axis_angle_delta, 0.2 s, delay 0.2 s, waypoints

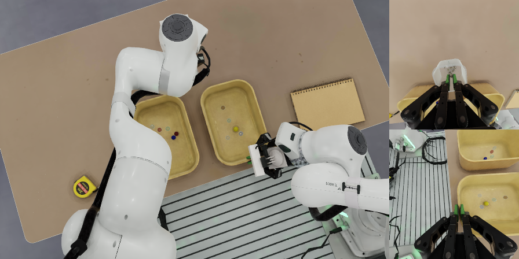R 270 -112 65, 12 58 -81, 99 -5 11, 5. L 588 -6 64, 0 0 -100, -12 -99 0, 6. Camera 258 66 1251, 13 -4 -99, -33 -94 0

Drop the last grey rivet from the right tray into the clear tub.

right position: 0.0 -0.1 0.2; rotation: -0.44 0.48 0.76 0.2; gripper: 3.5
left position: 0.0 0.0 2.1; rotation: 0.25 0.93 0.27 0.2; gripper: 3.0
